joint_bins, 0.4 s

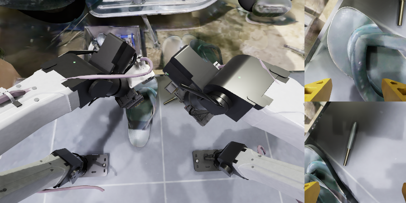R joints 43 71 57 -66 12 90, 188 -117 293, 25 -3 -97, -71 -68 -17, 94. L joints -36 79 53 -42 6 21, 238 57 263, 24 -30 -93, -84 -54 -5, 55. Camera 55 5 719, 30 -3 -95, -4 -100 2

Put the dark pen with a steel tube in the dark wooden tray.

81 124 133 125 117 110 254 107 142 133 146 128 115 147
